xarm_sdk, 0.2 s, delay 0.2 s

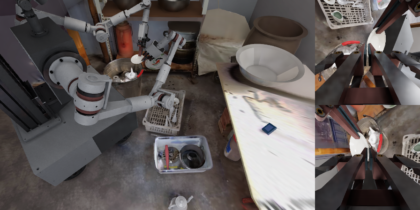R 501 -18 458, -17 64 -75, 43 -64 -64, 3. L 521 45 461, -50 -29 -82, -75 -33 57, 4. Camera -87 -827 1166, 42 48 -77, 75 -66 0
right.set_servo_cartesian([500.9, -17.5, 457.7, -139.5, -9.8, 25.9])
right.set_gripper_position(34)
left.set_servo_cartesian([520.9, 45.2, 460.9, 145.1, -2.9, -64.0])
left.set_gripper_position(38)

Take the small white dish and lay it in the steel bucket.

right.set_servo_cartesian([501.2, -17.5, 457.5, -139.5, -9.6, 26.0])
right.set_gripper_position(249)
left.set_servo_cartesian([520.3, 44.5, 461.4, 145.0, -2.9, -64.0])
left.set_gripper_position(0)
